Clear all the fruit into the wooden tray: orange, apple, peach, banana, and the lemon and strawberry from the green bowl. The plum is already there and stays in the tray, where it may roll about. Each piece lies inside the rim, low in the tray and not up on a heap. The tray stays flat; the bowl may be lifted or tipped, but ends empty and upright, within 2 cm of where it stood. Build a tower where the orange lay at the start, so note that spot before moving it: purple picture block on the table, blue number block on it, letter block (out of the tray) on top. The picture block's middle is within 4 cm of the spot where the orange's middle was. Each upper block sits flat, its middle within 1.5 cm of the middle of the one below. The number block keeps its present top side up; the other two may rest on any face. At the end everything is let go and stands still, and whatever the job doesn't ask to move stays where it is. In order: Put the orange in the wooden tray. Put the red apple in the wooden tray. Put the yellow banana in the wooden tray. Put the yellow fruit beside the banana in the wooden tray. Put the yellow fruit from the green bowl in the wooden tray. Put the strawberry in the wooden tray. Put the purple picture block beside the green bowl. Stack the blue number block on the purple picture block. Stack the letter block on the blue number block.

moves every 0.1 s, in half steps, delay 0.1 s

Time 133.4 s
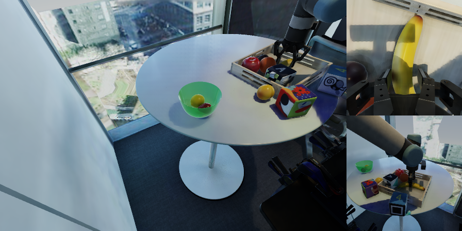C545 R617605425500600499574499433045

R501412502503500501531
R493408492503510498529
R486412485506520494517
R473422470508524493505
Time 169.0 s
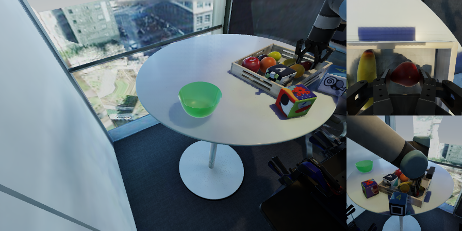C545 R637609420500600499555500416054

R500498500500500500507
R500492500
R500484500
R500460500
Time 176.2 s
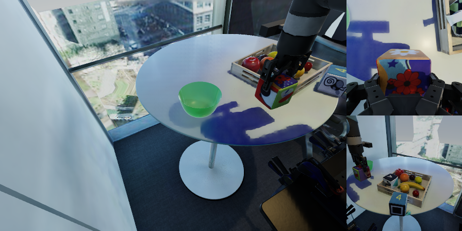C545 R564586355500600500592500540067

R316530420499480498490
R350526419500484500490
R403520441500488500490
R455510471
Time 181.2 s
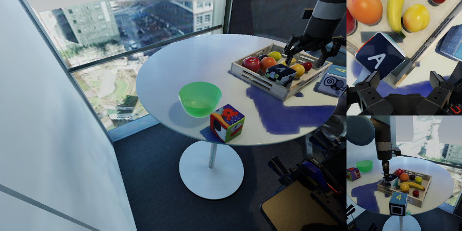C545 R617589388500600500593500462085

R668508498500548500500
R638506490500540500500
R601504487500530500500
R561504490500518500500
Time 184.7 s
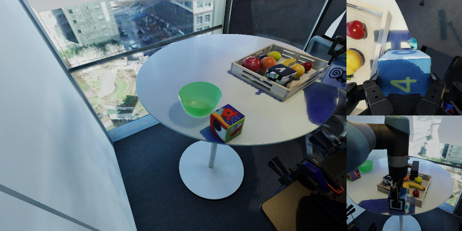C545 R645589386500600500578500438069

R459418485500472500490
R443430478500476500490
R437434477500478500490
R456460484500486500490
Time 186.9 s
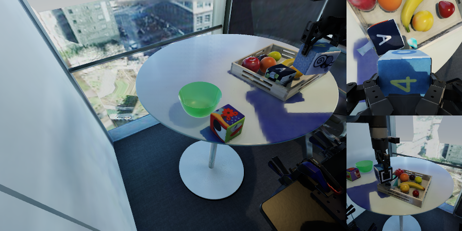C545 R605574381500600500598500522069

R361502468500402500490
R357504459500400500490
R357504450500400500490
R360504439500398500490
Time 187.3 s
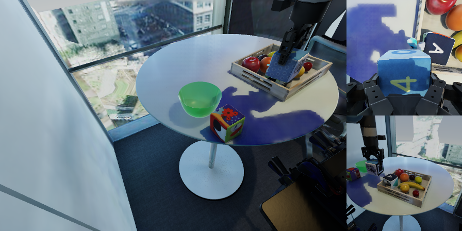C545 R579574374500600500566500575069

R364502431502400499490
R373504426500404500490
R381504424500408500490
R392504422500414500490
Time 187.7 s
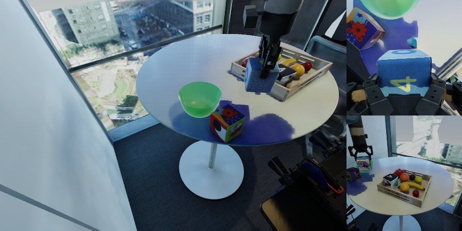C545 R555575361500600500510500599069

R403504422500420500490
R417504426500430500490
R431504434500438500490
R446502444500450500490
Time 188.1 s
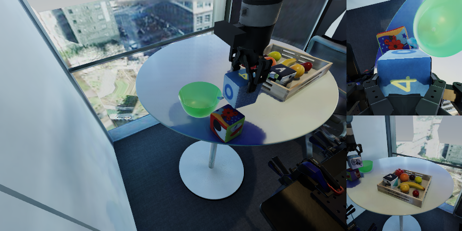C545 R539575347500600500464500593069

R461502458500464500490
R476502475500480500490
R489502490500492500490
hold
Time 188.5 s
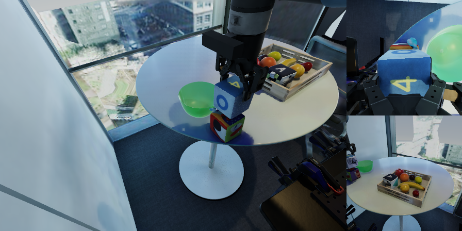C545 R534575341500600500449500586069

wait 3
R500508500
R500514500
R500520500
R500522500
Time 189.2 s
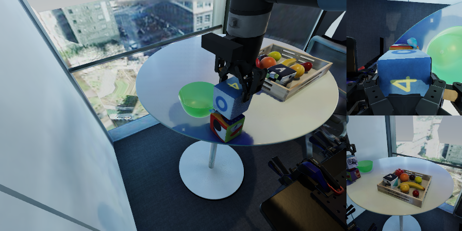C545 R534577341500600500449500586069

R502522499
R502522499
R502518499
R502516499
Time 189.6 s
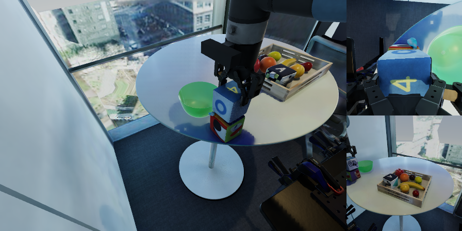C545 R534580341500600500449500586069

R502508499500500500516
R502504499500500500516
R502502499500500500516
R503502498500500500510
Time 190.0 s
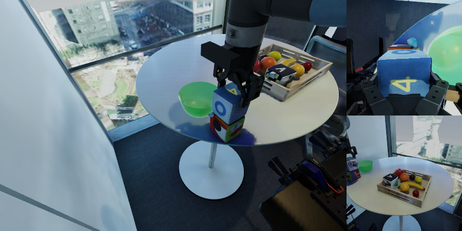C545 R534581341500600500449500586085

R503494498
R502486499
R500462500
R500444500
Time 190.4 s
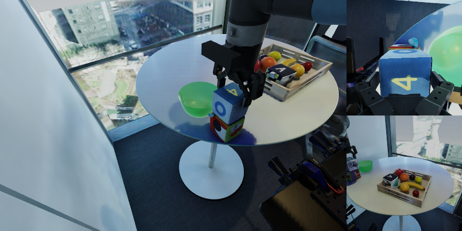C545 R534579341500600500449500586085

R500414500
R500398500
R498426501
R500466500
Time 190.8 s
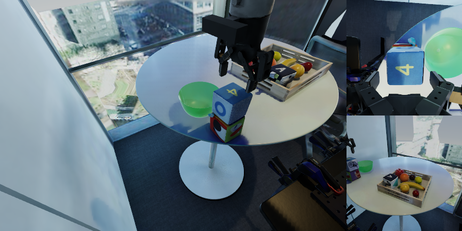C545 R534564341500600500449500586085

hold
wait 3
R508504518
R534520561
R576542620500504500500
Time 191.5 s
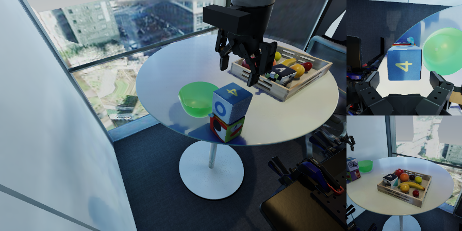C545 R536565345500600500449500586085

R623566669500508500500
R666580690500510500500
R698588687497508499500
R717586663497508499500
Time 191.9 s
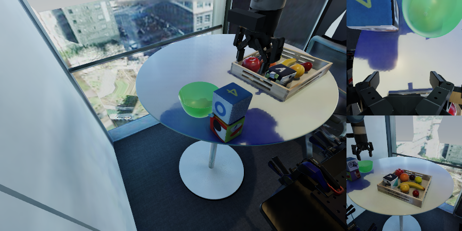C545 R563577377500600501453499588085

R711578629497508499500
R677564588500506500500
R618542551
R556522520
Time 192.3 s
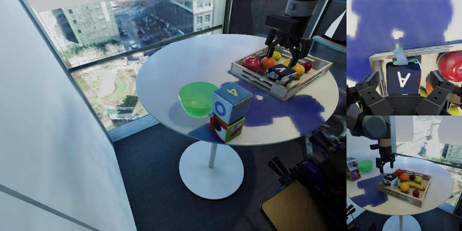C545 R596589396500600500456500590085

R515508505
R502506499
R500504500
hold
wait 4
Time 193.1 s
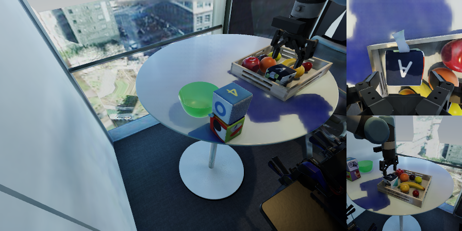C545 R597590396500600500456500590085

R500510500
R499520498
R499528498
R499528498
R497528499
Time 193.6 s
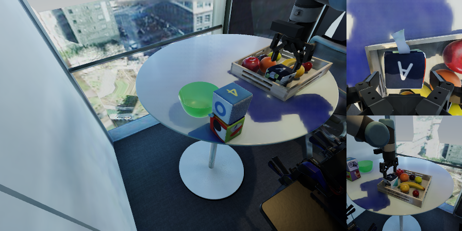C545 R597593396500600500456500590085

R497528499
R499528498
R499528498
R499528498
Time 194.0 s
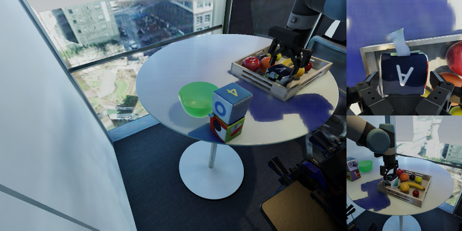C545 R597598396500600500456500590085

R499528498
R499524498
R499522498
R499512498500500500460
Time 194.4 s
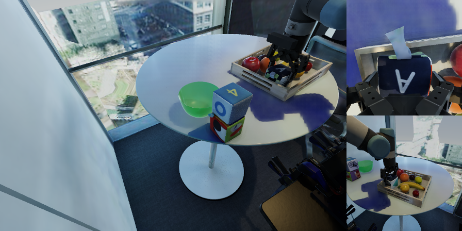C545 R597603396500600500456500590085

R499504498500500500460
R499496498500500500460
R499494498500500500460
R500492500500500500460
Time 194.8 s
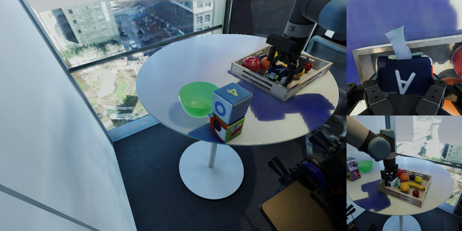C545 R597603396500600500456500590070

R500490500500500500460
R498482501
R498476501
R499454503
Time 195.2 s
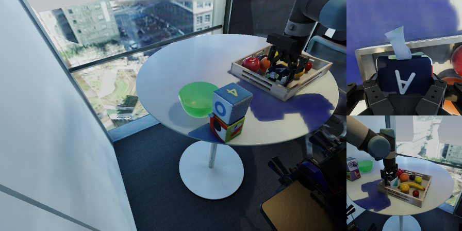C545 R597601396500600499456501590070

R500440500
R499430503
R499434503
R499456503
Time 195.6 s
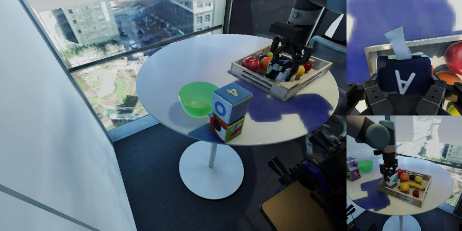C545 R597591396500600499456501590070

R500478500
R500494500
R500494500
R500494500
R500494500
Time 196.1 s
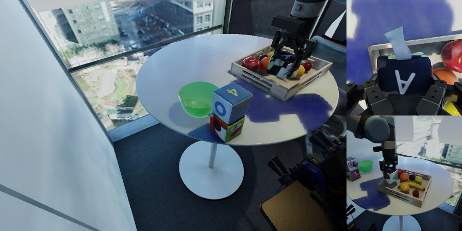C545 R597589396500600500456500590070

hold
hold
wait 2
R481492495
R433470477500498500490
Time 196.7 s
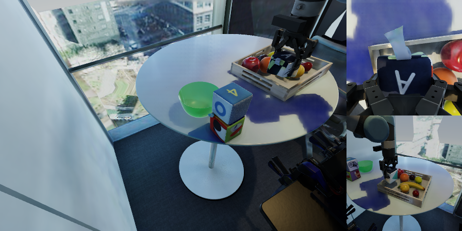C545 R597588396500600500456500590070

R367438448500496500490
R313406411500494500490
R287386370500492500490
R286376334500492500490
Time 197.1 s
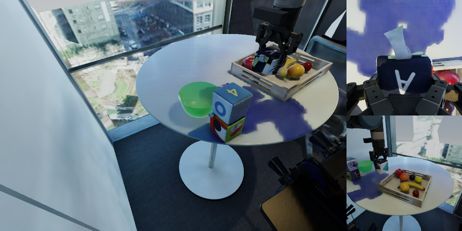C545 R568574382500600499453501588070

R307378310500492500490
R343388309
R389410335501496502490
R437442389
